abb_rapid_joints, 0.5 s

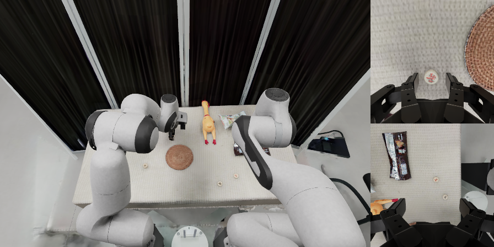R joints 1 -41 0 -153 -1 112 46, 331 -253 309, 0 -2 -100, -100 1 0, 85. L joints -7 28 -6 -123 6 151 27, 548 115 25, 0 0 -100, -100 0 0, 44. Camera -120 8 1130, 56 3 -83, 4 -100 -1
T_ROB_R: MoveAbsJ [0.7,-40.8,-0.3,-153.0,-1.0,112.3,45.8], vmax, fine, tool0;
T_ROB_R: g_MoveTo 84.9;
T_ROB_L: MoveAbsJ [-7.4,28.5,-5.7,-123.5,5.7,151.4,26.9], vmax, fine, tool0;
T_ROB_L: g_MoveTo 44.5;

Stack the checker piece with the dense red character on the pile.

T_ROB_L: MoveAbsJ [-7.5,29.4,-5.5,-123.0,5.8,151.9,26.8], vmax, fine, tool0;
T_ROB_L: g_MoveTo 1.4;
